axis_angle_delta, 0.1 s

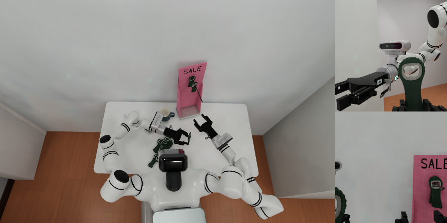R 361 -166 388, 85 53 -3, 53 -85 4, 51. L 243 -88 372, -39 -92 -8, -92 40 -5, 34. Camera -107 21 1411, 46 0 -89, -3 -100 -1

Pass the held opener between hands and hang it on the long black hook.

right position: -6.6 1.4 0.3; rotation: -0.04 0.11 0.99 18.6; gripper: 5.2
left position: 0.0 0.0 0.0; rotation: 0.99 0.08 0.06 0.1; gripper: 0.0
